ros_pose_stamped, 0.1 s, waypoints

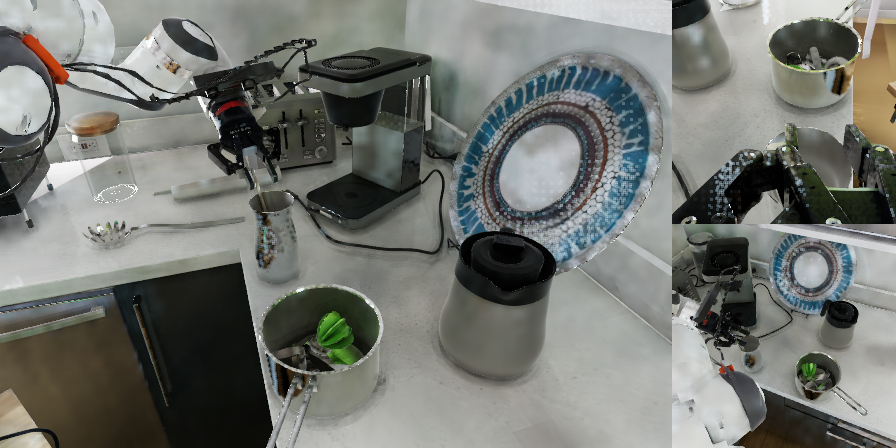R 577 9 205, -29 -81 -51, -92 38 -8, 40. Camera 131 -556 550, 63 56 -53, 65 -76 -2
pose: {position: {x: 0.5774, y: 0.0088, z: 0.2045}, orientation: {x: 0.468, y: -0.732, z: 0.305, w: 0.391}}
gripper: {position: 0.0397}

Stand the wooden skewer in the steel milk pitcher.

pose: {position: {x: 0.5804, y: 0.0090, z: 0.2054}, orientation: {x: 0.466, y: -0.733, z: 0.305, w: 0.391}}
gripper: {position: 0.0394}
